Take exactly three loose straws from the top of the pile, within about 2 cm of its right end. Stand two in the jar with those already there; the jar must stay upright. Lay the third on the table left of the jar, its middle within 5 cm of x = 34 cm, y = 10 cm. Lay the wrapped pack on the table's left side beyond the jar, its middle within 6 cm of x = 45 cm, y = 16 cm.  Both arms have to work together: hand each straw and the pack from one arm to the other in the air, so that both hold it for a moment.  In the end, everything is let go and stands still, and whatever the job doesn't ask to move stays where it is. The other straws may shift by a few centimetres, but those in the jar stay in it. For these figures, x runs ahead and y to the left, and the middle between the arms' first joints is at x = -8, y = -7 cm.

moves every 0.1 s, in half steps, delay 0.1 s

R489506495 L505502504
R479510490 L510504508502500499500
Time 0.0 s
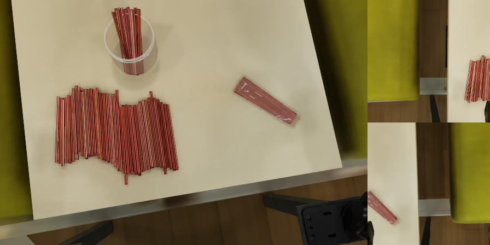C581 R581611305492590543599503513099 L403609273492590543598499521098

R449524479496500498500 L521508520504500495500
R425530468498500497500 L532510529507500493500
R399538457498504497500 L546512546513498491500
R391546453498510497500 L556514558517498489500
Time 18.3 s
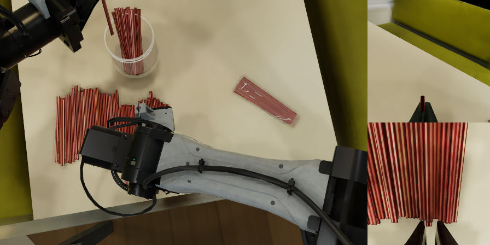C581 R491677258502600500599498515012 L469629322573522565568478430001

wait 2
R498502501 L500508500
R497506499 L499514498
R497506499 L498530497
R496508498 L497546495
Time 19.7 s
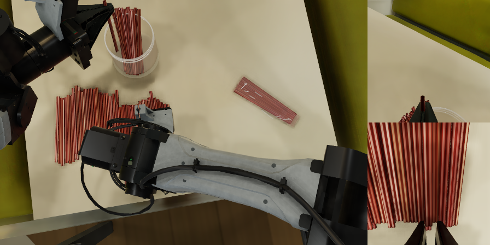C581 R491679257504600499599496515012 L469647321573523564569477431001

L499518496
L499518496
L498520494
L498520494
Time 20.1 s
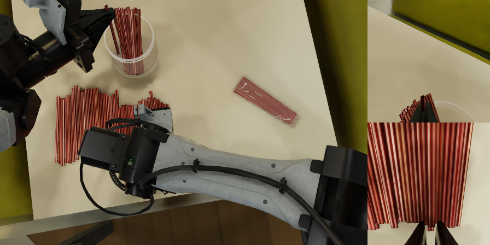C581 R491679257503600500599497515012 L469649321573522565569478431001

L498520494
L498522494
L499516496
L499510496
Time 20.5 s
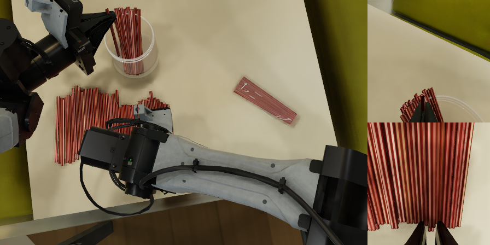C581 R491679257503600500599497515012 L468652321573522565569478431001

L499506496
L499504496
L501506494
L501508494
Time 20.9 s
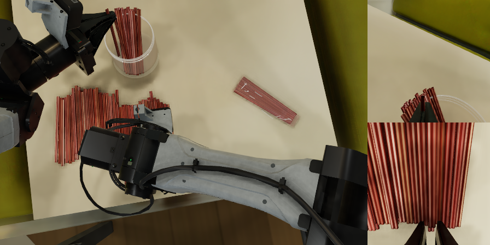C581 R491679257503600500599497515012 L468652321573522565569478431001

L501506494
L499506496
hold
hold
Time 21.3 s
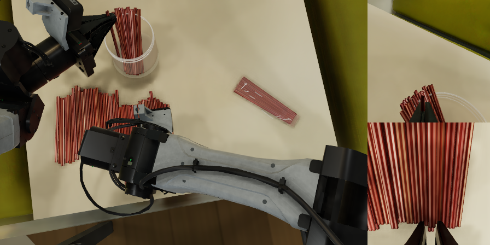C581 R491679257503600500599497515012 L468652320573522565569478431001

hold
hold
hold
R502502499500500500495 L500500500500500500515
R502502499500500500495 L500500500500500500515
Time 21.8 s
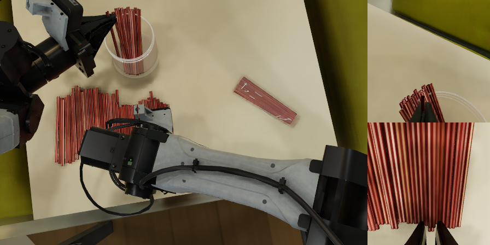C581 R491679257503600500599497515008 L468653320573522565568478430005

R502502499500500500495 L500500500500500500511
hold
hold
hold
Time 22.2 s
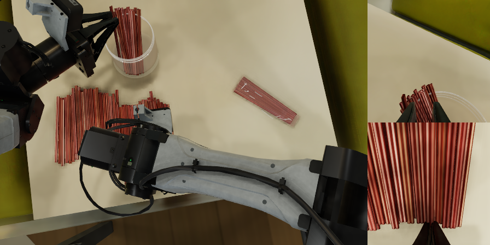C581 R491679257503600500599497515003 L468653320573522565568478430015

R503502501499500498507
R503496501500500500500 L498496497
R502492499 L494492494
R499480506504496507500 L487480487
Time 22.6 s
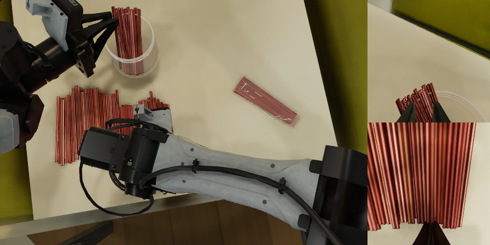C581 R490679257503600500599497515003 L468653320573522565568478431015

R496466512509494513500 L481466479
R491444533519488528500 L485444464492496496506
R485422553531480542500 L493422454486492493506
R476400582546470561500 L517410443464484486500
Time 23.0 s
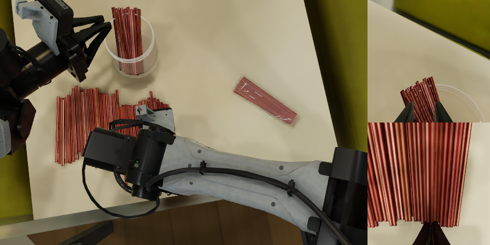C581 R492678258499600502599501517003 L465650317572523565569475432019

R467390604559464573500 L531414435444476482500
R461388621568460579500 L543432435431472479500
R452384626573456583500 L540442442426468480500
R445384619571458580500 L521464459437470485500
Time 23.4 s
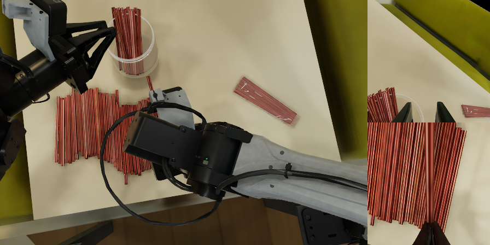C581 R493668268468593519591524534003 L471633307571528565570457443020

R443382609568460575500 L508484468446472491500
R441388581557464563500 L497500481463480496500
R447398557547470552500 L494498487477486498500
R456412535534478540500 L494488492490490500500
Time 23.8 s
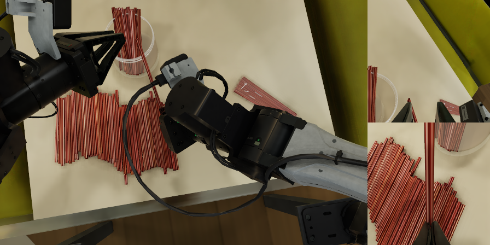C581 R490661283442574533576536554003 L474632303566541563572441463020

R467426522525486529500 L498476497500494500500
R475436517518490524500 L499470498
R484442516516494520500 L502466499506496501500
R486446515514496517500 L502468499506498501500
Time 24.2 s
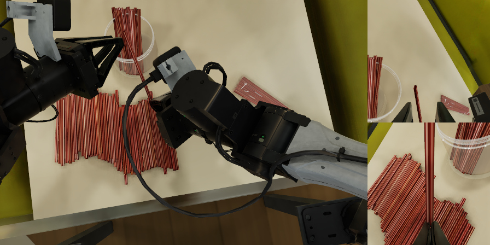C581 R487657284434567533569538562003 L473632302564544563573440467021

R488450515513498515500 L501478502
R490456514510498515500 L498494501
R492468510508498512500 L500506500
R496484505503500505500 L500506500
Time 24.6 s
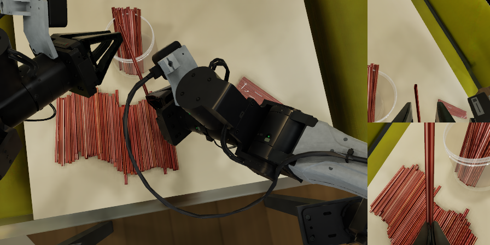C581 R486652286430562535566539564003 L473629302564542565573441466021

R497496499
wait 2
L504504502
L505506504
L512510511
L517514518
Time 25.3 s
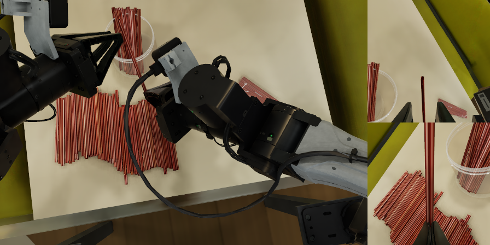C581 R485650287428560536565539565003 L474629302564543564573441467021

L520516525
L519512528
L515502526505498497500
L513496523505498497500
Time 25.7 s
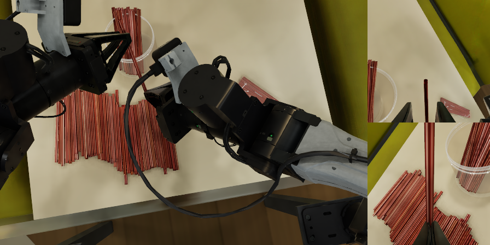C581 R486651286429560536566539564003 L476633304564545563574441467021

L508494519505498497495
L506492515505498497495
L503494512505498497494
L504496509503498498494
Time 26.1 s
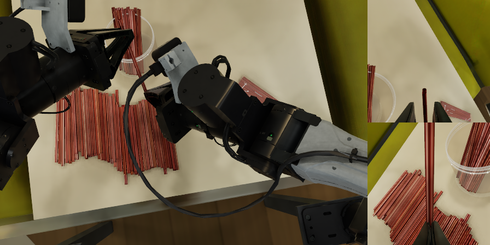C581 R485651287429560536566539564003 L477633305564544564574441467016

L503498508503498498494
L503498508502500499495
L502500506502500499495
L501502504500500500495
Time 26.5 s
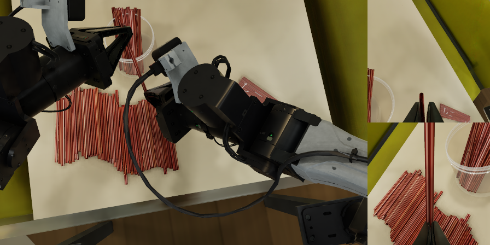C581 R485651287429560536566540564003 L478633306564543564574441466006

hold
hold
hold
hold
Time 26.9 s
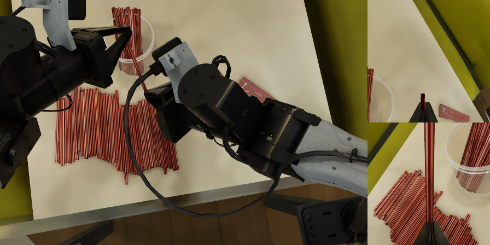C581 R485650287429560536566540564003 L478633306564543564573441467001

hold
hold
R500502500500498500514
R500502500500498500511
R500502500500498500506
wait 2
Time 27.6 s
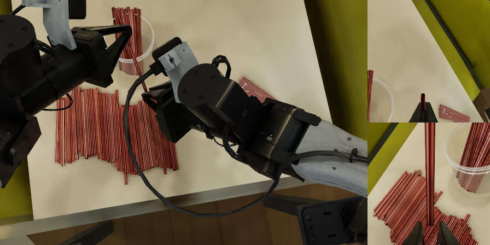C581 R485650287429560536566540564015 L478633306564542564573441466001

hold
R504506495 L496498508506502501500
R507510488 L490496517515506504500
R513522472494504492500 L478490539534514511500
R521534457486510483500 L468486556550524517500
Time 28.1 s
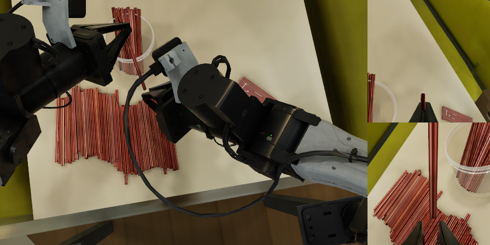C581 R485651286429560536566540564015 L477633308564541565574444463001

R528548435473520467500 L467480566562530521500
R540560430461532454500 L470470566571536522500
R544562429453542440500 L485462549563536518500
R550572430446550430500 L495462532553532515500
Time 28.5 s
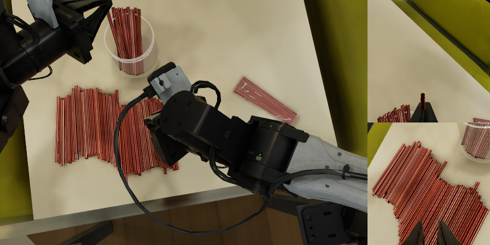C581 R485656274441576529575537555015 L468633321567529568574466442001

R563586429442552421500 L507468510534524508500
R577590421440554415500 L511478498521516505500
R581582426449548421500 L507488493510510500500
R577572431455542429500 L504496492504508499500
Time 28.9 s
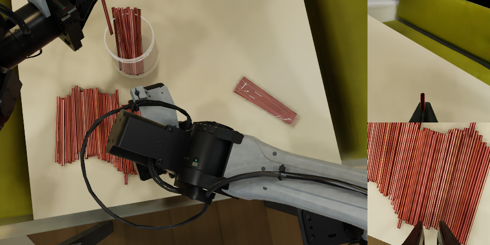C581 R486665266470594516592524532015 L469629323571523567571477433001

R568560444466530446500 L504498492502506499500
R556550458475522456500 L503500493
R544538468484514470500 L501502494
R532530476492508477500 L499502496
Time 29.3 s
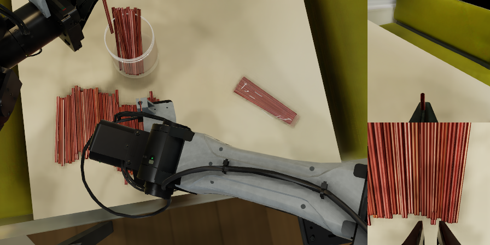C581 R491674260493600503598506517015 L469629323572522566569479431001

R528522481495504482500
R524518486497502485500
R524512489497502485500
R524508489497504488500
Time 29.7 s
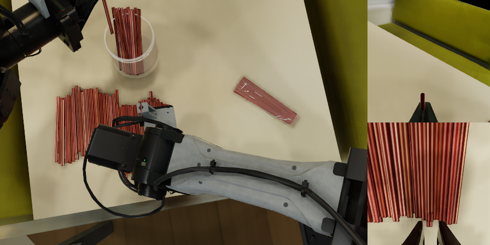C581 R491677258497600501599503516015 L469628323573521565568478430001

R524506489497504488500
R525504490498504489500
R525504490499502488500
R525504490499502488500
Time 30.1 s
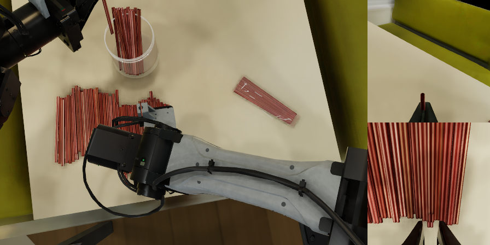C581 R491677258497600501599502516015 L469628323573521565568478430001

R523504492499502488500
R519504497499502491500
R514504500500502493500
R508504502
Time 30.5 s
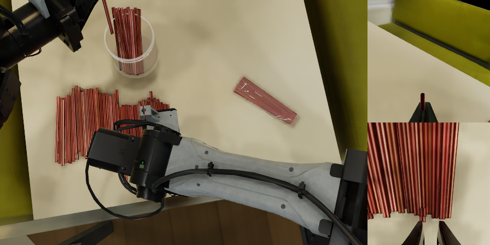C581 R493677256501600500599499515015 L469628323573521565568478430001

R506504501
R502504503
R501502504
R499502503
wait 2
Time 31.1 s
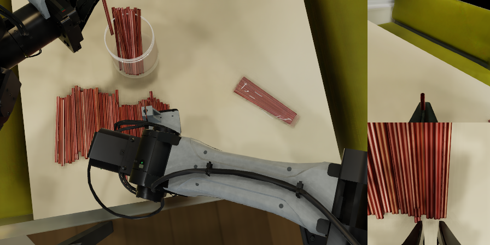C581 R494678256503600500599497514015 L469629322573522565568478430001

hold
R499502503 L500506500
R498504504 L500512500
R496506505 L499526498
R497508507 L499536498
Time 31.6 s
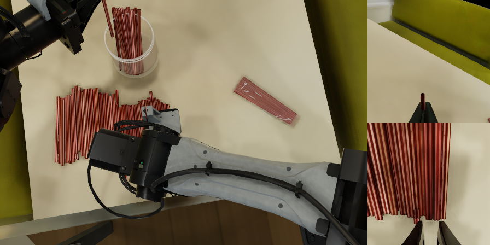C581 R494678257503600500599497514015 L469630322573522565568477431001

R496506508 L497554499
R494506506 L498568501
R493504504 L499554506
R494504506 L499546506
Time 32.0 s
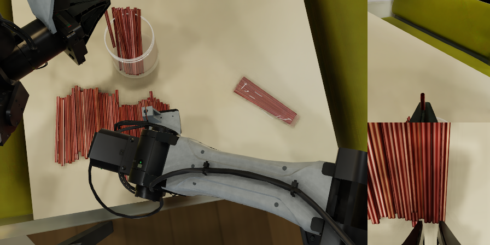C581 R494679257504600500599496514015 L469639320573524564569476431001

R494504506 L500532507509500499500
R496504505 L501534504507500500500
R496504505 L501532504
R496504505 L501526504
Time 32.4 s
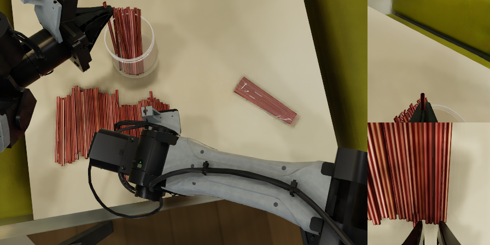C581 R494679257504600500599496514015 L468646320573523565569477431001

R498504504 L501522504
R499504503 L501524504
R501504502499500498500 L499526503
L501524504
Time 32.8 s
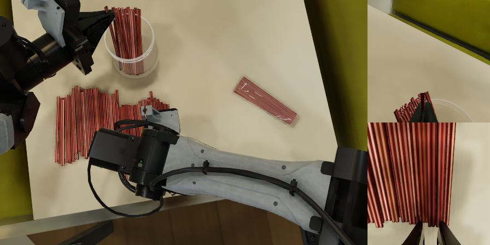C581 R494680257503600500599497514015 L468648320573523565569477431001

L499524503
L499524503
L499520503
L501514504
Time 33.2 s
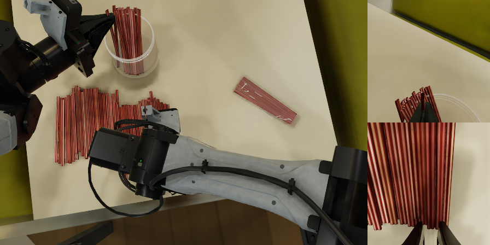C581 R494680257503600500599497514015 L468651320573523565569477431001

L501510504
L502510503
L502510503
L501512502
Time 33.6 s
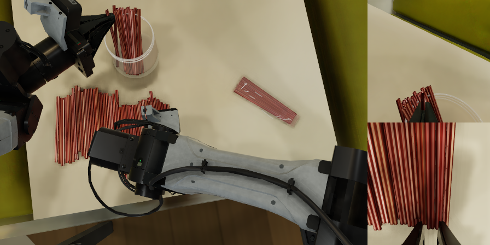C581 R494680257503600500599497514015 L468651320573522565569478431001

L501510502
L501504502
hold
hold
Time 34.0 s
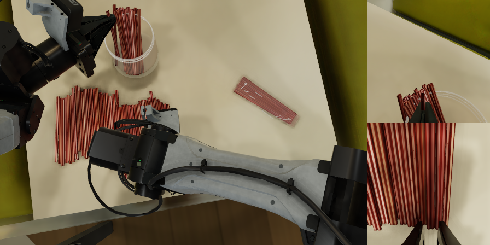C581 R494680257504600500599496514015 L468653320573522565569478431001

hold
R500500500500500500495 L500500500500502500515
R500500500500500500495 L500500500500502500515
R500500500500500500495 L502500499500502500510
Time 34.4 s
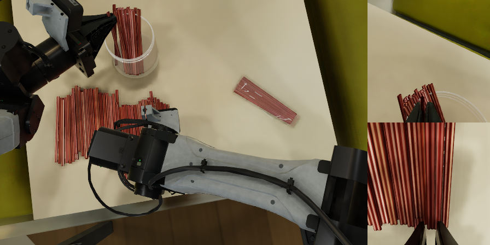C581 R494680257504600500599496514010 L468653320573522565569478431010

R500500500500500500495
R499500498500500500495
hold
hold
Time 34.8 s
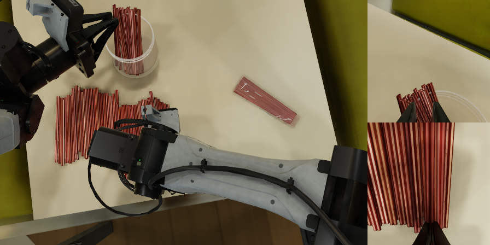C581 R494680257504600500599496514003 L468653320573522565568478430015

hold
R499496498501500502507 L496494498
R497492499501500504500 L492490496
R494478506505498511500 L485480488
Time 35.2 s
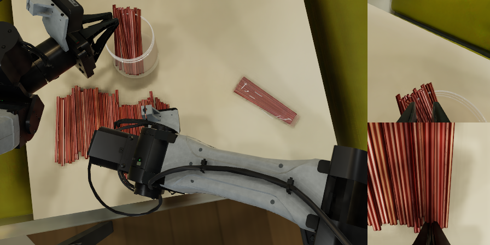C581 R494680257504600500599496514003 L468653320573522564568478430015

R489464512508496516500 L481470479499498498500
R484442533520488533500 L484448462489494495507
R478422553531480546500 L492432450480492492507
R473404578547470562500 L514420438461484485500
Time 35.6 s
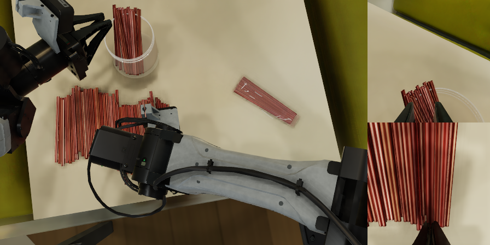C581 R494676259496600503598503518003 L465646316572522565569476432021

R461396596558464572500 L528422430441476480500
R451394606565458579500 L540442430427470477500
R442390611570456583500 L540452437422466478500
R440390604568456579500 L521474457433468483500
